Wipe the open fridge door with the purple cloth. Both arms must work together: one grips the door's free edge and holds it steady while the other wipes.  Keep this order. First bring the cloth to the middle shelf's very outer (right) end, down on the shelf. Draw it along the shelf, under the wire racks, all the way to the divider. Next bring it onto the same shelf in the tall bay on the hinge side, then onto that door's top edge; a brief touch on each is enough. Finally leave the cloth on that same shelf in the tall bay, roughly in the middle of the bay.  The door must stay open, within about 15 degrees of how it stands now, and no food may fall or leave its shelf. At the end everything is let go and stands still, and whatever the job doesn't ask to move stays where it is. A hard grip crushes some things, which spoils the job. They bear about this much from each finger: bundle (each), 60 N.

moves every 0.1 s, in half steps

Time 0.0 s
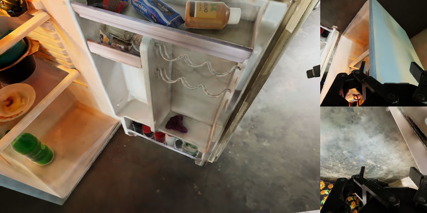C558 R611605341489587548402499480088e592555193 L364604264487587548403498478088e450578145

R491500499504488501500 L527510505497508497500
R482500498511476502500 L555520511494516494500
R471500497517464505500 L600534520487530488500
R462498494520460508500 L638540530486542484500
R453492493523456511500 L666546537483548483500
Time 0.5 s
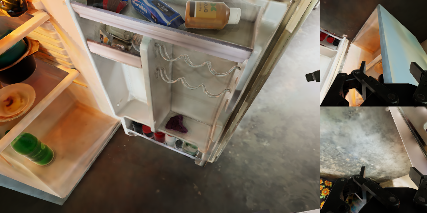C558 R610607341483586548406500466088e597557192 L376610266498591541401503489088e448577145

R448488491525456512500 L678548541483552483500
R445486489526456514500 L683552544484552484500
R445486489525456517500 L681554545484550484500
R445486488523456517500 L677558550485546486500
R445486488521454518500 L670562555485542488500
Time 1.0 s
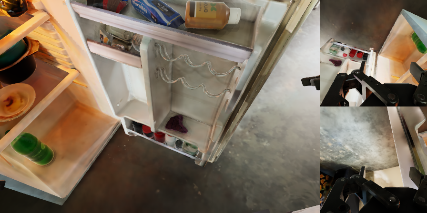C558 R604607341465579551418501443088e607564190 L408621275518594528403513519088e435575144

R444484486521454518500 L660564569486536490500
R446482485519454519500 L653568584487532492500
R449480486520456521500 L645572598487526494500
R451478487518456521500 L638576608488522496500
R454476489519456523500 L625578621493514498500
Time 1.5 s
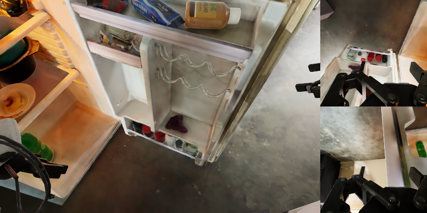C558 R597608339446571546435500424088e618571191 L435634290526594521409517537088e419561156

R454476489517456524500 L614580632498508501500
R460474489514460523500 L610582637501504504500
R464474489514464521500 L608580640503500503500
R473472490510476516500 L618584630506500504500
R480474492508486512500 L628588623506498504500
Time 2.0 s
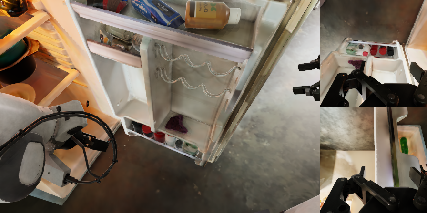C558 R592608338432563537452499412088e628576195 L454648311525593525410514540088e418540190

R487474492507492508500 L641592605506500504500
R488476491506494506500 L651594591505500502500
R488478491505494507500 L658594576505500502500
R488478491505496507500 L662594564505500502500
R492480494505496507500 L660588550
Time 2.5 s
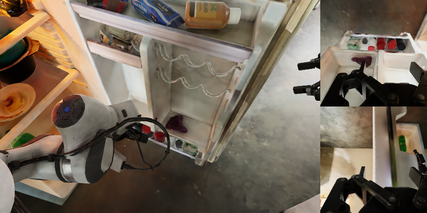C558 R592607338430562536454499411088e629577195 L478663323523593528410510542088e431535220

R492484496504498505500 L654584541504500501500
R495490498 L638574532
R496496499 L626564526504498501500
L607552520
R499504503 L593542518504500501500
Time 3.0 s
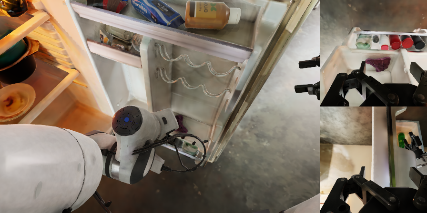C558 R591604337428559536455501411088e630580194 L505678326523593529410508543088e449542239

R501504502 L572532517
R501504502 L557524516506500500500
R503504501 L535514515
R503504501 L520506514
R503504501 L510500511
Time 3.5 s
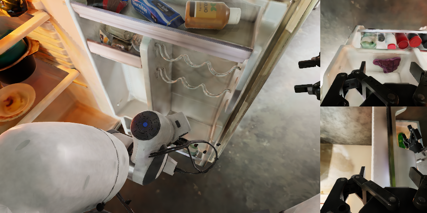C558 R590604337428559536455501411088e630580194 L512683327523593530410508543088e455545243

R503504501 L506496511
R503504501 L505496509
R503504501 L507496508
R503504501 L506498506
R503504501 L506500504
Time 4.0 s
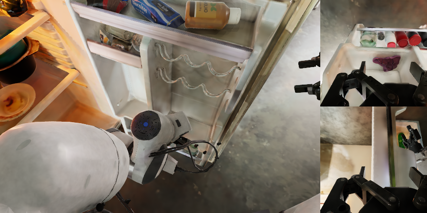C558 R590604337428559536455500411088e630580194 L513682328523592531410507543088e456545243

R503504501 L503502503
R503504501
R503504501
R503504501
R501504502
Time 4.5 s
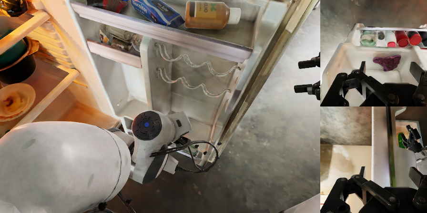C558 R590605337428559536455500411088e630579195 L513682329523592532410507543088e456546243

hold
hold
hold
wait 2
R494498506 L503508516503488501500
R486498514502498499500 L507516532504476501500
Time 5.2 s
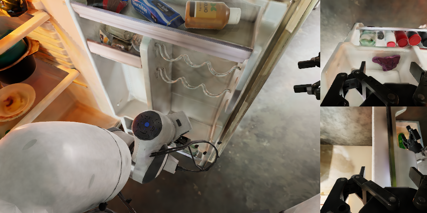C558 R591605338428560536455500411088e630579195 L513682330522592533409507540088e458546243

R471498521 L512526547507468502500
R457498528 L519534555509464501500
R447498529 L521540558510462503500
R444498528 L518542564511460502500
R448496522 L514542565511458502500
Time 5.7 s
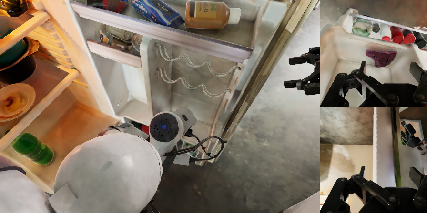C558 R585605342428560536455501411088e631577199 L515687338512590541402505519088e472553241

R452496519 L514540565511458502500
R457496517 L511546568510458503500
R460496514 L508554571506456504500
R462494513 L499570570501466504500
R462494513 L493582570497474503500
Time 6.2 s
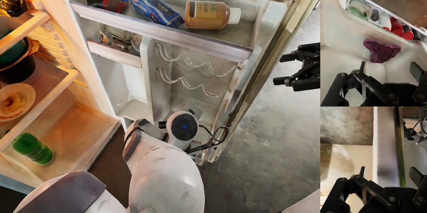C558 R580606345429560536455501411088e632575202 L518694350501588548400503496088e487566240

R462494513 L488584555494484502500
R460494514 L484582539492488501500
R462494511 L488564521493492498500
R462494511 L492548507492492496500
R465494508 L497532499494494496500
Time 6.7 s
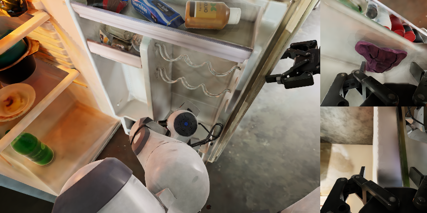C558 R575606347429560536455501411088e633573204 L516706357497588547400501492088e492576247

R466494506 L499524496494494496500
R472492504498498501460 L496522495494494496500
R477492502498498501460 L492524494495494498500
R482492502500498500460 L490524495495494498500
R486492503501498502460 L490526497497494497500
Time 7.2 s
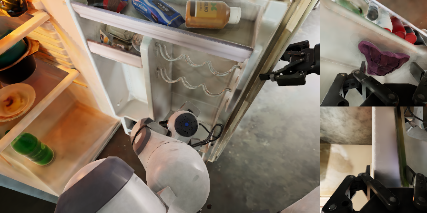C558 R573606347429560536455500410069e633572205 L517707356498588547400501492088e492577248

R487492500501498502460 L490526497497494497500
R487492500501498502460 L490528497497494497500
R487492500501498502460 L490526497495494498500
R487492500 L488522496495494498500
R487492500 L488520496495494498500
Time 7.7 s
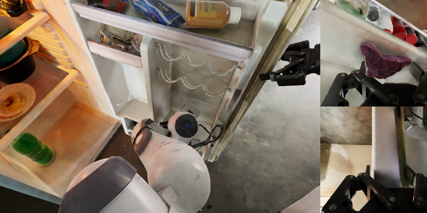C558 R573606347429560536455500410069e633572205 L517708356498588547400501492088e493578248

R487492500 L488518496497494497500
R487492500 L488516496497494497500
R487492500 L488516496497494497500
R487492500 L489514498
R487492500 L491512499
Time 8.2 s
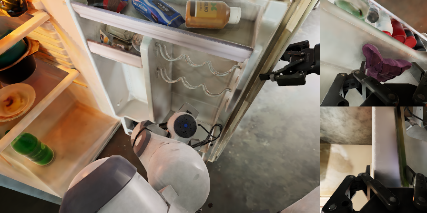C558 R573606347429560536455500410069e633572205 L516710356498589546401503489088e493579248

R487492500 L496506499
R487492500
R487492500
R487492500 L501496502
R487492500 L501496502
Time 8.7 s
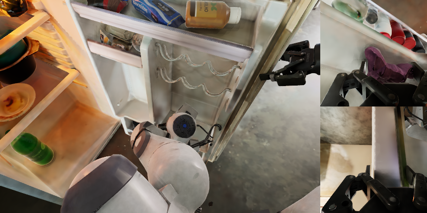C558 R573606347429560536455500410069e633572205 L516711356497589545401503489088e493579249

R487492500 L501496502
R487492500 L501496502
R487492500 L501496502
R487492500 L501496502
R487492500
R487492500
R487492500
R487492500
R487492500 L500500500
R487492500 L500504500
R487492500 L499506498
R487492500 L500510500
R487492500 L500512500
R487492500 L500516500
R487492500 L500516500
R487492500 L500516500
R487492500 L500514500
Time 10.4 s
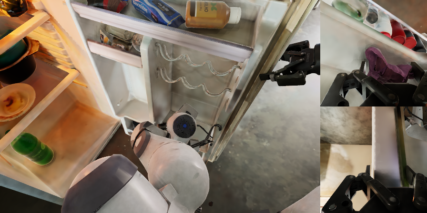C558 R573606347429560536455500410069e633572205 L516711356498589546401503490088e493580249

R487492500 L499514498
R487492500 L499512498
R487492500 L499512498
R487492500 L499512498
R487492500 L499512498
R487492500 L501502497
R487492500 L504492499
R487492500 L514492491496504499500
R487492500 L526492483496508499500
R487492500 L538492474494512500500
R487492500 L545494465491514499500
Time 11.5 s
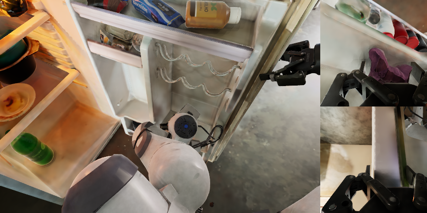C558 R573606347429560536455500410069e633572205 L519711355499589546400503493088e493580249

R487492500 L549492459489516500500
R487492500 L553494452487518500500
R487492500 L549482451485518501500
R487492500 L543472453485518501500
R487492500 L527448461487516500500
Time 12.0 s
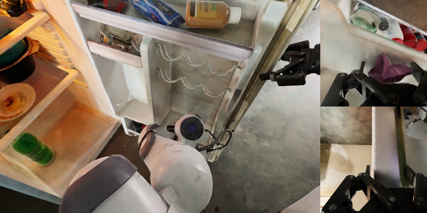C558 R573606347429560536455500410069e633572205 L526711351503590543400503501088e492578248

R487492500 L511426471490514501500
R487492500 L493414468492528503500
R487492500 L479410459492540503500
R487492500 L471426447492552503500
R487492500 L469438441494558500500
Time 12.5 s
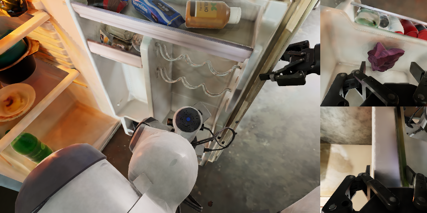C558 R573606347429560536455500410069e633572205 L527700349511591540402502522088e483568250

R487492500 L472448438496562499500
R487492500 L474456439497564499500
R487492500 L479458440498566501500
R487492500 L479460442500566500500
R487492500 L482460443501564502500
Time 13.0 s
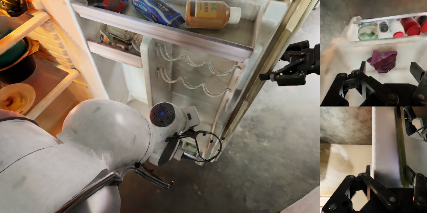C558 R573606347429560536455500410069e633572205 L523696343526592531418504557088e463559260

R487492500 L481462445503562501500
R487492500 L486468454503546501500
R487492500 L491476463503528501500
R487492500 L497482467501516504500
R487492500 L504484469501510504500
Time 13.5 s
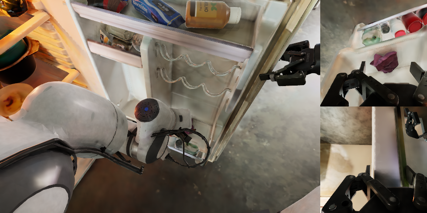C558 R573606347429560536455500410069e633572205 L521693340532591525431504572088e451556264

R487492500 L506484470501508504500
R487492500 L503484473501508504500
R487492500 L500484477501506504500
R487492500 L498486484
R487492500 L497490491
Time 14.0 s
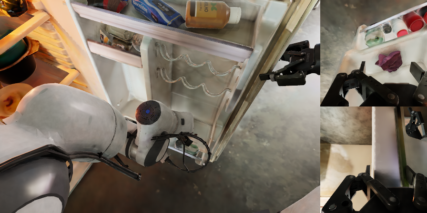C558 R573606347429560536455500410069e633572205 L522692337532591525434502575088e451555262

R487492500 L498496494
R487492500
R487492500 L499506503
R487492500 L499506504
R487492500 L500506506
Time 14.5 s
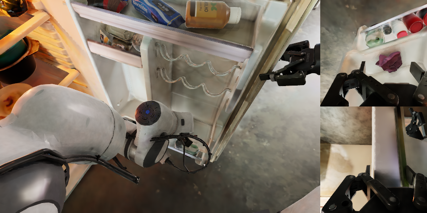C558 R573606347429560536455500410069e633572205 L521691336532592525434503575088e451554261

R487492500 L502504506
R487492500 L504504505
R487492500 L506502504
R487492500 L506502504
R487492500 L506502504
R487492500 L504502505
R487492500 L504504505
R487492500 L501504504
R487492500 L503506501
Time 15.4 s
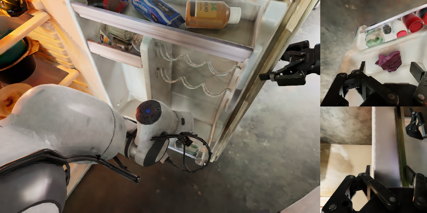C558 R573606347429560536455500410069e633572205 L521691337531592525434502575088e451554261

R487492500 L503506501
R487492500 L503504501
R487492500
R487492500
R487492500
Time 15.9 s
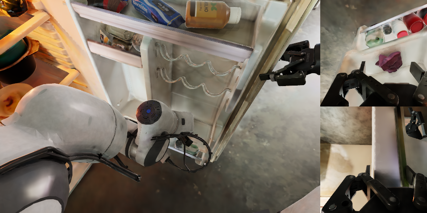C558 R573606347429560536455500410069e633572205 L522691337532592525434503575088e452555262

R487492500
R487492500
R487492500 L506508511500488500500
R487492500 L512516521500476500500
R487492500 L521530531498468501500
R487492500 L532542537498464501500
R487492500 L536562542496468501500
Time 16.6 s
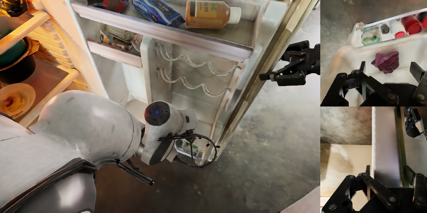C558 R573606347429560536455500410069e633572205 L523694340527592528425502566088e458556261

R487492500 L534578548494472502500
R487492500 L525584542494482502500
R487492500 L516584535494488500500
R487492500 L506568523496492499500
R487492500 L501552515497492499500
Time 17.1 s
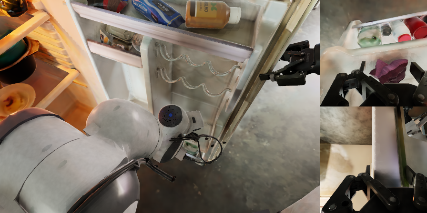C558 R573606347429560536455500410069e633572205 L528708345522593528419502559088e469568266

R487492500 L500530511499494496500
R487492500 L500516506499494496500
R487492500 L499508504499494496500
R487492500 L499508504499494496500
R487492500 L499510503499494496500
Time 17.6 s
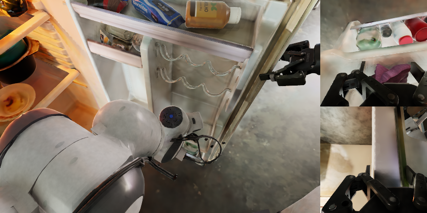C558 R573606347429560536455500410069e633572205 L528711346522593528419502558088e470571267

R487492500 L497512503499494496500
R487492500 L496512501499494496500
R487492500 L496512501499494496500
R487492500 L496512501499494496500
R487492500 L496512501499494496500
R487492500 L496512501499494496500
R487492500 L498512501
R487492500 L498512501
R487492500 L497512499
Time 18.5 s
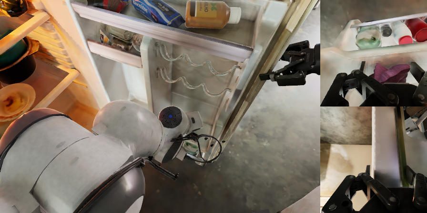C558 R573606347429560536455500410069e633572205 L528711347522593529417503556088e470571267

R487492500 L499512498
R487492500 L499512498
R487492500 L499512498
R487492500 L499512498
R487492500 L499512496
R487492500 L500494500500498500500
R487492500 L501474504500494500500
R487492500 L504474511498486501500
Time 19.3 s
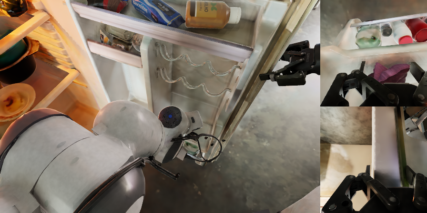C558 R573606347429560536455500410069e633572205 L528711347523593529416503554088e471571267

R487492500 L507476519498480501500
R487492500 L510480518498476501500
R487492500 L512484515499476503500
R487492500 L508490510499484503500
R487492500 L504494505499490503500
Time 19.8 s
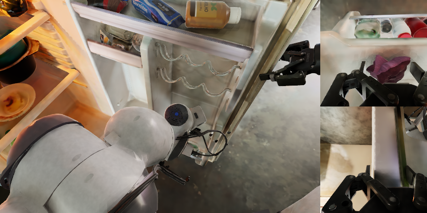C558 R573606347429560536455500410069e633572205 L529709350519593531411503545088e475572264

R487492500 L501494502498494501460
R487492500 L497494503498496501460
R487492500 L495492504498496501460
R487492500 L496492501498498501460
R487492500 L497498492496498501460
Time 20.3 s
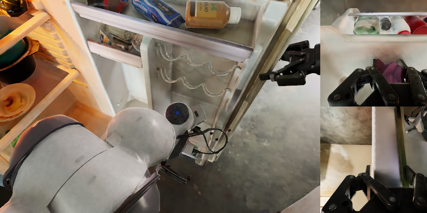C558 R573606347429560536455500410069e633572205 L529708352519593533410503543042e476572264

R487492500 L499500490496498501460
R487492500 L499498485496500501463
R487492500 L499498485496500501465
R487492500 L499498485496500501466
R487492500 L499498485496500501466
R487492500 L499500485
R487492500 L499498485
R487492500 L499498485
R487492500 L499500485
R487492500 L499500485
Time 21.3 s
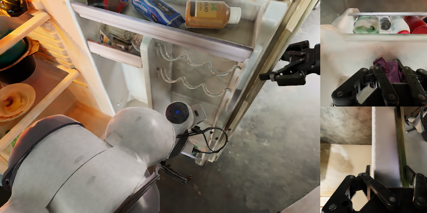C558 R573606347429560536455500410069e633572205 L529708352518593532410503543034e476572264

R487492500 L500498487
R487492500 L500500487
R487492500 L500500487
R487492500 L500500487
R487492500 L499500490
